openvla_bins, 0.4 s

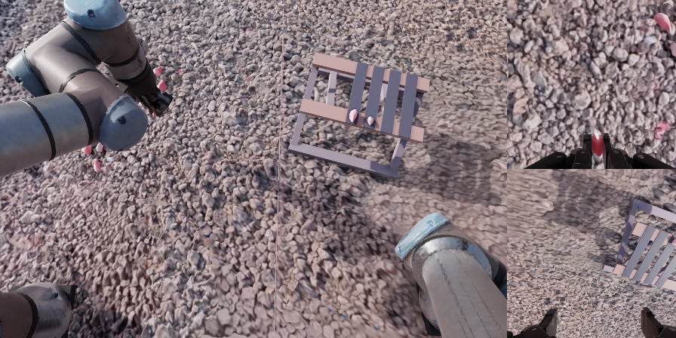R 519 -190 445, -5 -14 99, -100 4 -4, 87. L -243 -148 743, 1 32 95, -92 -38 14, 14. Camera 764, 1 -34 -94

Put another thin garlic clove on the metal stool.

128 128 128 128 128 128 255 197 86 125 132 132 132 0
